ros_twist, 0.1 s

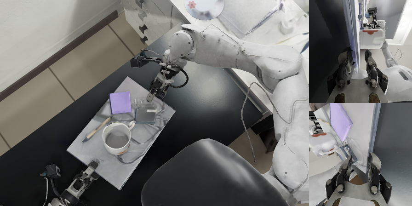R 421 -160 9, -15 70 -70, 16 -68 -71, 46. L 351 141 36, 27 -95 -13, 4 -12 99, 32. Camera 174 28 1206, 18 -15 -97, -63 -78 0

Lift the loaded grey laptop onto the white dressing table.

right_twist: {linear: {x: 0.043, y: -0.045, z: 0.001}, angular: {x: -0.04, y: 0.02, z: 0.15}}
right_gripper: {position: 0.044}
left_twist: {linear: {x: 0.002, y: 0.017, z: -0.035}, angular: {x: 0.08, y: 0.04, z: 0.03}}
left_gripper: {position: 0.022}
